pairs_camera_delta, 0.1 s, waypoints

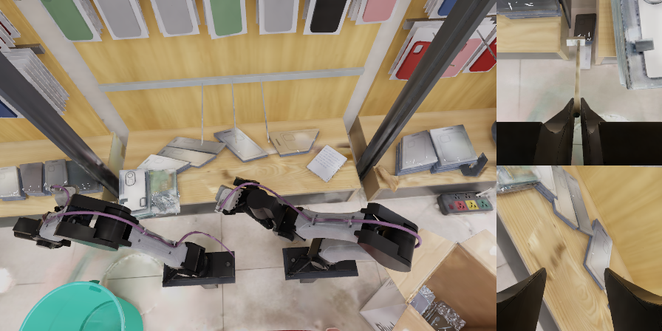R -45 69 942, -70 -42 58, 40 -90 -18, 59. L -552 169 1020, -8 -36 93, 100 -7 6, 5. Camera 1282, -2 -48 -88

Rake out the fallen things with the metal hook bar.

R: position x=+0 y=+0 z=+1 rotation rx=-0.1 ry=+0.0 rz=+0.0 grip=+1 | L: position x=-3 y=-30 z=+41 rotation rx=-1.2 ry=+0.5 rz=-2.0 grip=-5
